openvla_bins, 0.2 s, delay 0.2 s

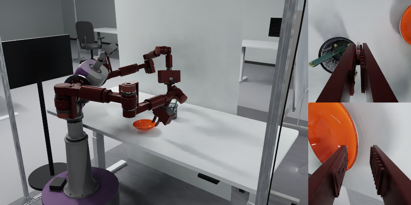R 7 129 1804, -34 68 65, 58 69 -43, 24. L 108 -67 2003, 2 100 7, -86 5 -51, 4. Camera 827, 0 -94 -34

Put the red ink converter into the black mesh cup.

127 128 128 128 128 128 66 132 127 133 147 102 125 0
